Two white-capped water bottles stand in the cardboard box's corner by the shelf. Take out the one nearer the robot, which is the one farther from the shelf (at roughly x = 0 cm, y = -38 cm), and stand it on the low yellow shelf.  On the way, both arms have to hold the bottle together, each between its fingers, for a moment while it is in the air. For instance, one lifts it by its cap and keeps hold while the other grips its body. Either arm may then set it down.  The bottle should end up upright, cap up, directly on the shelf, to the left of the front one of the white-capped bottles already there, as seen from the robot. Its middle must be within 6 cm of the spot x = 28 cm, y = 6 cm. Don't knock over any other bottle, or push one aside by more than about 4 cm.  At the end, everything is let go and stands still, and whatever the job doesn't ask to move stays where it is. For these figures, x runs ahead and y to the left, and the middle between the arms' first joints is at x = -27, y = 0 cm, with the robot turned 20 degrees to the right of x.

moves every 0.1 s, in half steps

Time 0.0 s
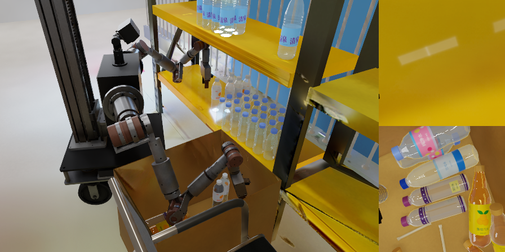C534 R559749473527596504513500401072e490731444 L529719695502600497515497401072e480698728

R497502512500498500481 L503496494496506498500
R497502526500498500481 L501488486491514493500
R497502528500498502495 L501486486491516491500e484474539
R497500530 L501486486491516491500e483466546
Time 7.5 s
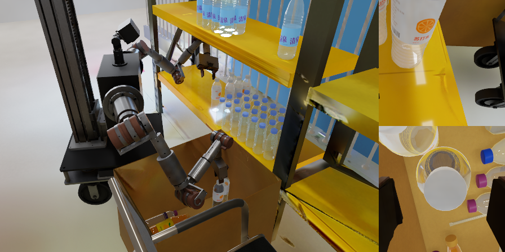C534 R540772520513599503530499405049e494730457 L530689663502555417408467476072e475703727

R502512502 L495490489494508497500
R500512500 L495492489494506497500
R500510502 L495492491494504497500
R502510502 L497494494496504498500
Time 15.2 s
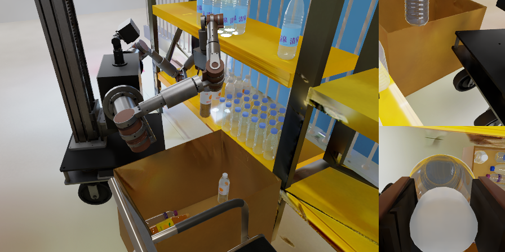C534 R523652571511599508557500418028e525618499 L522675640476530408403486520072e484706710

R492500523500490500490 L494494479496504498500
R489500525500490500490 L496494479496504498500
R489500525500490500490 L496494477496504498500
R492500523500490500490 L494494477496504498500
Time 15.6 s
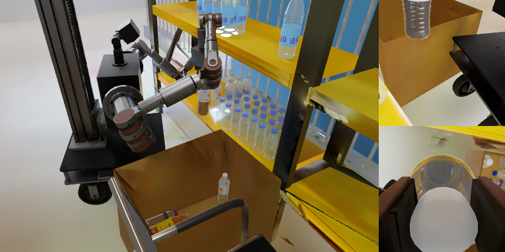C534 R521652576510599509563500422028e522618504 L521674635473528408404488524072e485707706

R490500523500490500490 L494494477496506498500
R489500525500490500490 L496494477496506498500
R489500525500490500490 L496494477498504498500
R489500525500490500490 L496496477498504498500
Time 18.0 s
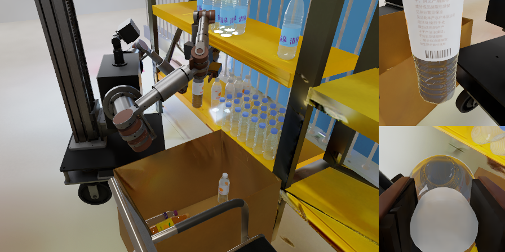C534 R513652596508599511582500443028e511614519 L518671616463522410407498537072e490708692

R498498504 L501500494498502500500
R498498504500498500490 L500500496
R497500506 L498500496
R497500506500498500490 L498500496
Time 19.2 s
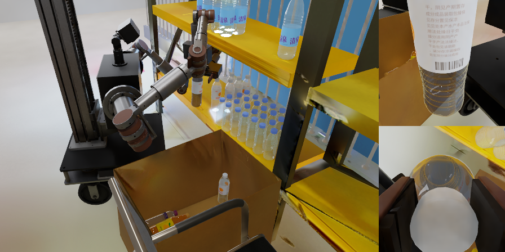C534 R512652598507599512584500446028e508614521 L518671614462521410408499539072e490708690

Re499492494
Re499492494
hold
hold
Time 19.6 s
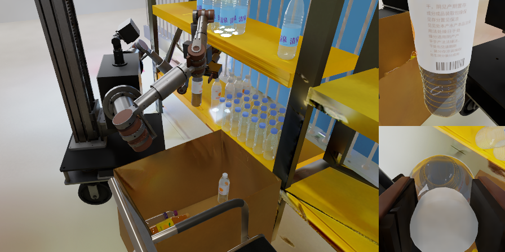C534 R512652598507599512584500446028e508613521 L518671614462521410408499539072e490708690

hold
hold
hold
hold
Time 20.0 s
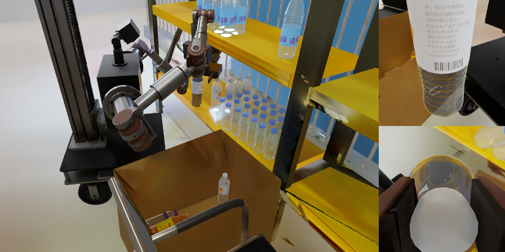C534 R513652598508599511584500446028e508613521 L518671614462521410408499539072e490708690

L495500489
L492500479500500498500
L492500477
L492500477
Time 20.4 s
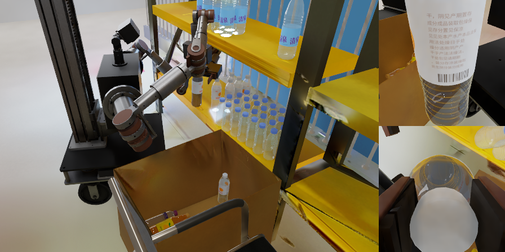C534 R513652598508599511584500446028e508613521 L517671610462521410408500539072e490708688

L490500477
L490500479
L493500487
L495500489
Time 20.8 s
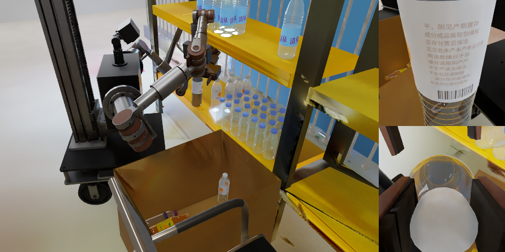C534 R513652598508599511584500446028e508613521 L515671606462521410408500539072e490709685

L494500485
L494500485
L493500487
L495500487
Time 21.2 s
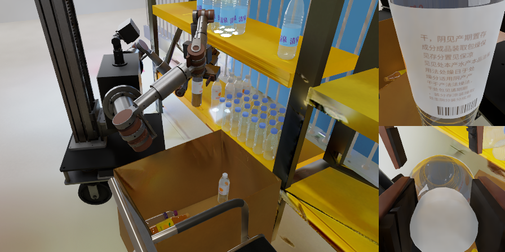C534 R513652598508599511584500446028e508613521 L514671603462521410408500539072e489710684

L495500489
L495500491
L495500491
L495500491
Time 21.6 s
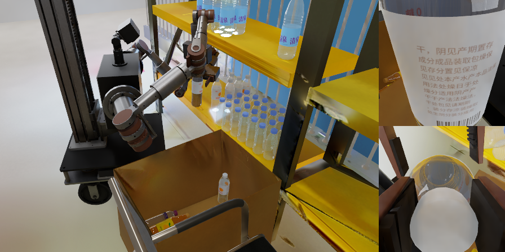C534 R513652598508599511584500446028e508613521 L513671601462521410408500539072e489710682

L497502492
L497502492
L497500494
L498500496
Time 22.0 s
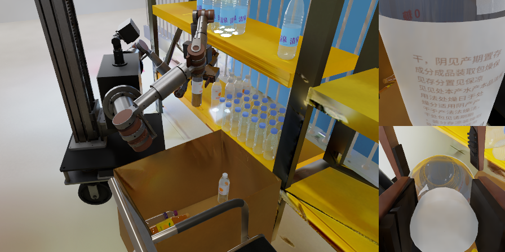C534 R513652598508599511584500446028e508613521 L512671599462521410408500539072e489711681

L498500496
L498500496
L498500496
L498500496
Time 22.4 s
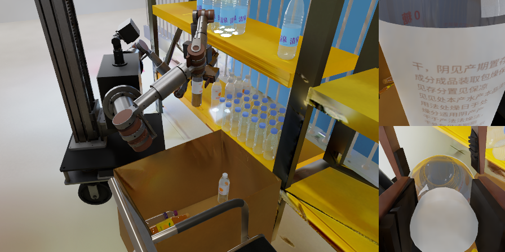C534 R513652598508599511584500446028e508613521 L512671598462521410408500539072e489711681

L496500496
L496500496
L498500496
L498500496
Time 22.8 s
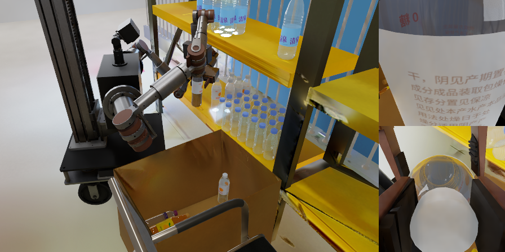C534 R513652598508599511584500446028e508613521 L512671597462521410408500539072e489711680

L498500496
L498500496
L496500496
L498500496
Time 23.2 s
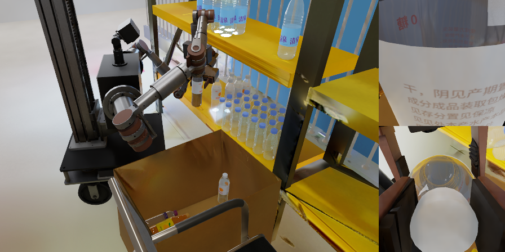C534 R513652598508599511584500446028e508613521 L511671597462521410408500539072e489711680

L500500498498502500460
L500500500498502500460
L500500500500500500460
L500500500500500500460
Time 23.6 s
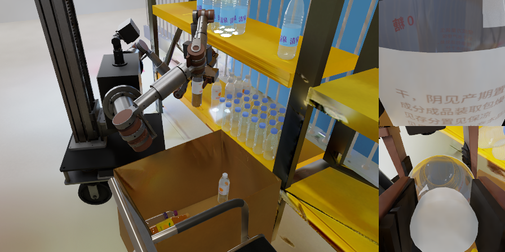C534 R513652598508599511584500446028e508613521 L511671596461521410408501540058e489711679

L500500500500500500460
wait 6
R500500500500498500518
R500500500500500500518
R500500500500502500510
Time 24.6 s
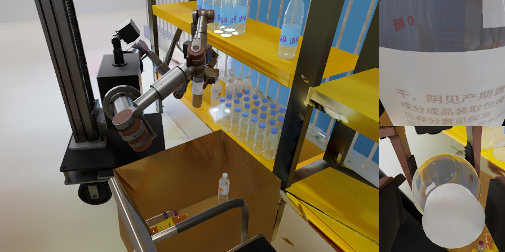C534 R512652598508599512584500446046e508613521 L512672596462521410408500539058e489711679

hold
hold
hold
R499490494500500500520 L499500512
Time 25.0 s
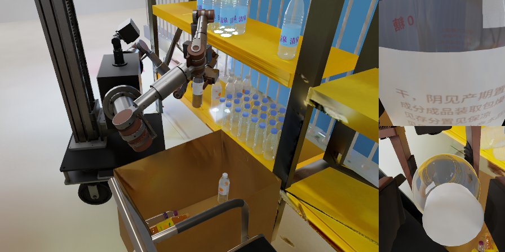C534 R512651598508599512584500446054e508613521 L511672597462521410408500539058e488712680

R495482489500500500520 L499500524
R493480489 L503502526
R493480489 L503502526
R493480487 L501502526
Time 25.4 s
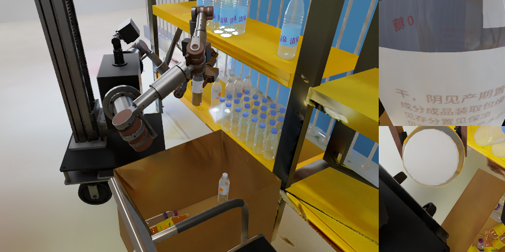C534 R511647596508599512584500446065e508610519 L511672602462521410408499539058e488712683

R494482485 L501502526500498500490
R492486483 L501500526
R490488483 L501500526
R492490481 L501502526
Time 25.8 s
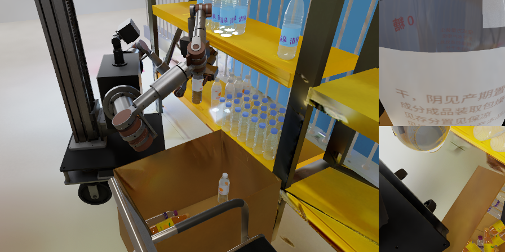C534 R509644592508599512584500446065e509609517 L511672608462521410408499538058e487712687

R492494479 L501502526
R492496477 L503502526
R492496477 L503502526500498500490
R492496477 L501500526
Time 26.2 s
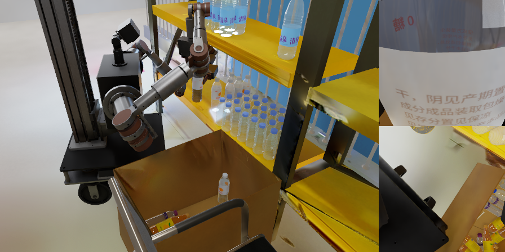C534 R507643588508599512584500446065e512609513 L512673614463521410407500538058e486712690

R490498479 L501500526
R490498479 L503502526
R492498477 L503502526
R497498488 L503502526500498500490
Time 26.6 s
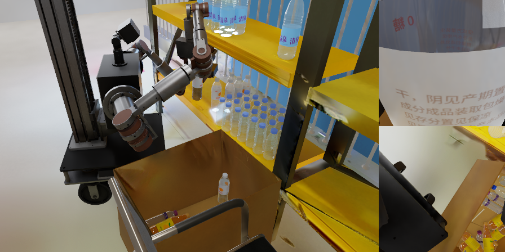C534 R505642583508599512584500446065e514609510 L512673620463521409407499538058e486712694

Re499488490 L503504526
Re497488490 L503504526
L505502527
L505504527
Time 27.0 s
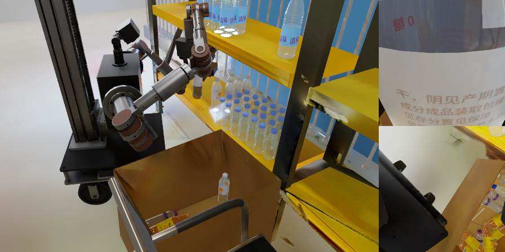C534 R505642583508599512584500446065e514608509 L513674625464521409407500537058e485712698

L505504525500498500490
L507504525
L507506527
L507506525
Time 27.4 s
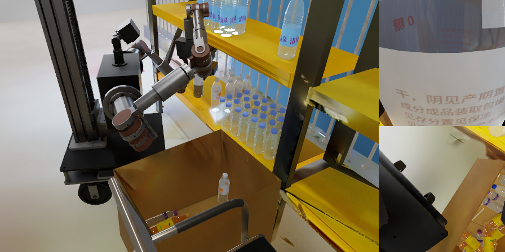C534 R505642583508599512584500446065e514608509 L514675631464521409407500537058e484711701

L510506523
L510508523500498500490
L510508523
L512508523
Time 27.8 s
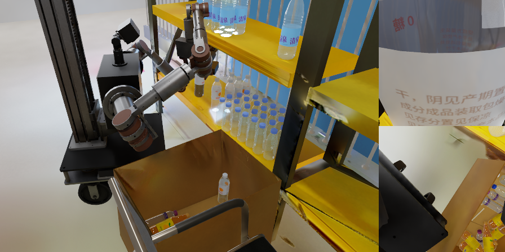C534 R505642583508599512584500446065e514608509 L516676636465521409407500536058e483711704

Re499490492 L514508524500496500490
Re499490492 L514510522
L514512520500498498490
L514510520500496498490
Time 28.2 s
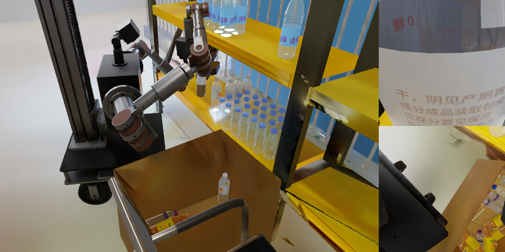C534 R505642583507599512584500446065e513607508 L519679641467522408406501534058e483710706

L516510520
L516512518
L516512516500498500490
L519512514498496500490
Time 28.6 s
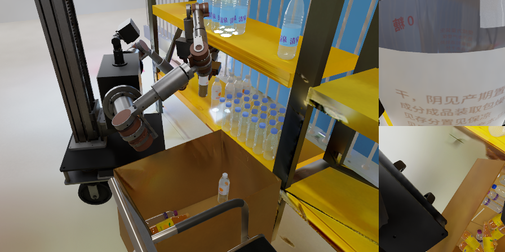C534 R505642583508599512584500446065e513606508 L523681644469522407405501532058e483709708

L519514514
L519514514500496500490
L519514514
L517514512
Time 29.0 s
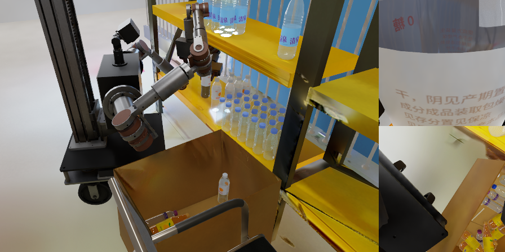C534 R505642583508599512584500446065e513606508 L526685647471521407405501530058e483709709

L519514512500498500490
L519514512500496500490
L517516512
L517518512500498500490
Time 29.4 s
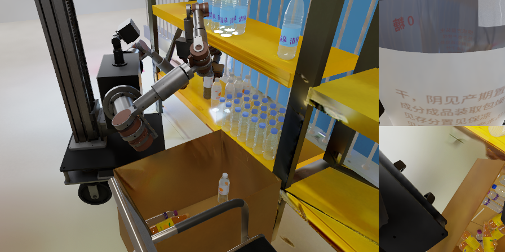C534 R505642583508599512584500446065e513606508 L530688650473521406404501528058e483708709

L517518510500496500490
L515518510
L515518510
L510510505
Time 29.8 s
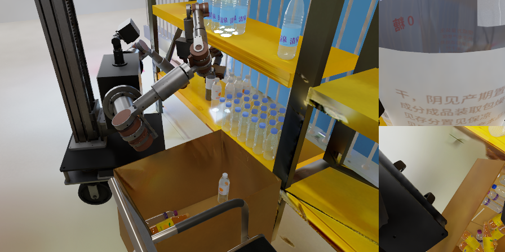C534 R505642583508599512584500446065e513606508 L534692652474521406404501527058e483707710

L508508505500498500490
Re499492494 L509514507
Re499490494 L508514505500498500490
L508512503
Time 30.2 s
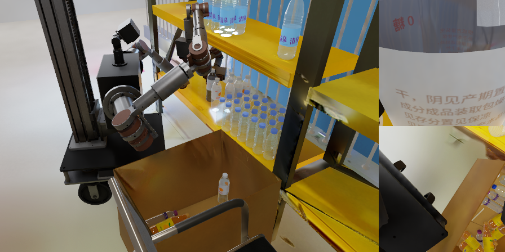C534 R505642583508599512584500446065e513605508 L535695653475521405403501525058e483707710

L506512505500498500490
L506512505
L506510503
L504510500500498500490
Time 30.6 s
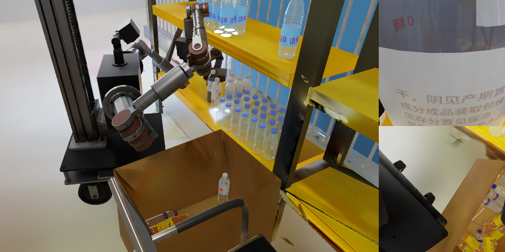C534 R505642583508599512584500446065e513605507 L537697654477521405403501524058e483708710

L502510500
L502508502
L504508502
L504508500
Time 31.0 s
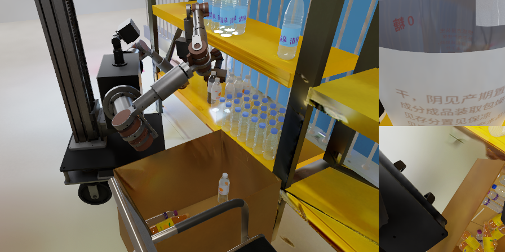C534 R505642583508599512584500446065e513605507 L537699654477521405403501524058e482708710

L502506500
L500504500500498500490
L500504500
L500504500
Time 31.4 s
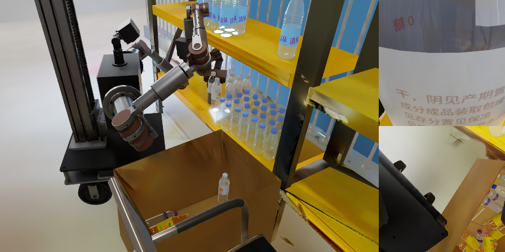C534 R505642583508599512584500446065e513605507 L537700654478522405403501523058e482709710

L502504500
L502504500
L500504500
L500506500
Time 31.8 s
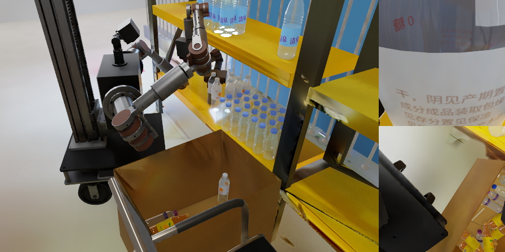C534 R505642583508599512584500446065e513605507 L538701655478522405403501523058e482709710

L500506500
L500504500
L500504500500498500490
L500504500
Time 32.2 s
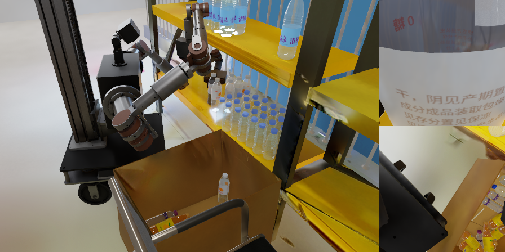C534 R505642583508599512584500446065e513605507 L538702655479522405402501522058e481709710

L500506500
L502504500
hold
Re499492494
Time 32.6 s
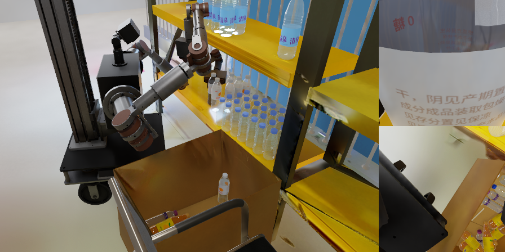C534 R505642583507599512584500446065e513605507 L538702654479522405402502522058e481709710

Re499492494
hold
hold
hold
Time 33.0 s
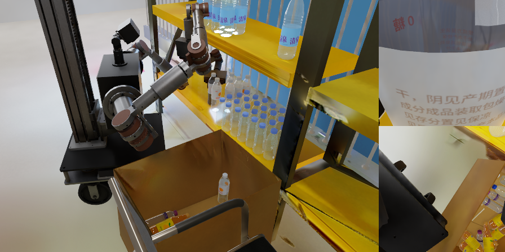C534 R505642583507599512584500446065e513604507 L538702654479522405402502522058e481709710

L500500500500500498514
L500500500500500498514
L500500500500500500508
hold
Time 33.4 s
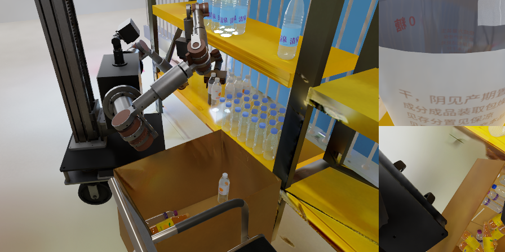C534 R505642583508599512584500446065e513604507 L538702654479522405402502522073e481709711

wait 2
L501496508
L503492514
L507480531
L511468545
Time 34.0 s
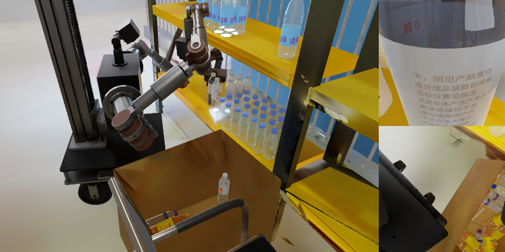C534 R505642583508599512584500446065e513604507 L539699659479522405402502522072e483706713

L514460556
L516456562
L513466546
L507478527
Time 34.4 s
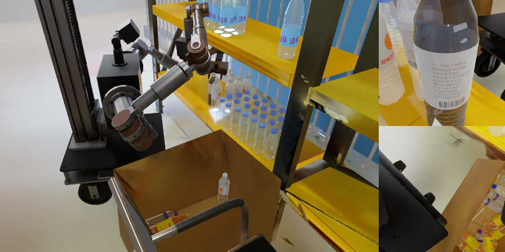C534 R505642583508599512584500446065e513604507 L541692670479522405402502522072e486697718

L503490512
L502498504
hold
hold
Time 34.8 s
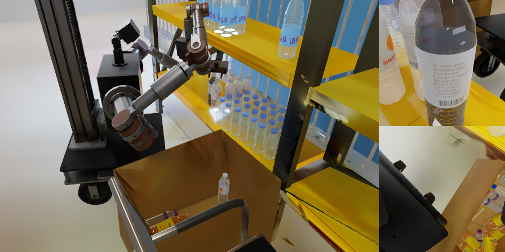C534 R505642583508599512584500446065e513604507 L542691671479522405402502522072e486696719

hold
hold
hold
hold
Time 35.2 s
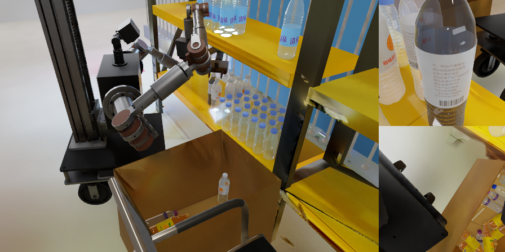C534 R505642583508599512584500446065e513604507 L542691671479522405402502522072e486696719

hold
hold
hold
hold
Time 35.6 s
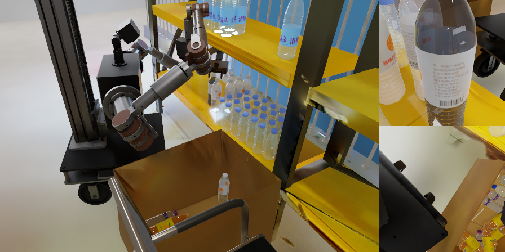C534 R505642583508599512584500446065e513604507 L542691671479522405402502522072e486696719

hold
hold
hold
